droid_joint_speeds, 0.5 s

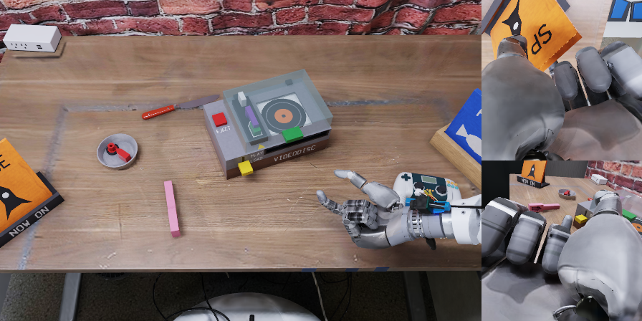R joints -68 -66 -6 -102 155 -53 -28, 426 -155 178, 45 84 30, 38 -48 79, 43, tips -63 -138 235, -60 -191 236, -28 -145 134, -8 -148 133, 10 -153 129. L joints 70 68 -20 -96 20 21 -58, 454 567 156, -31 -17 -93, 64 69 -34, 34, tips -69 144 219, -68 187 219, -32 146 134, -10 144 129, 6 152 117. Camera 40 13 880, 53 1 -85, 1 -100 0

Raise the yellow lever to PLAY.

[0.00, 0.00, 0.00, 0.00, 0.00, 0.00, 0.00, 0.52, 0.000, 0.000, 0.000, 0.000, 0.000, 0.000, 0.000, 0.000, 0.000, 0.000, 0.000, 0.000, 0.000, 0.000, 0.000, -0.33, 0.13, 0.28, -0.16, -0.06, -0.17, 0.06, 0.62, 0.000, 0.000, 0.000, 0.000, 0.000, 0.000, 0.000, 0.000, 0.000, 0.000, 0.000, 0.000, 0.000, 0.000, 0.000]
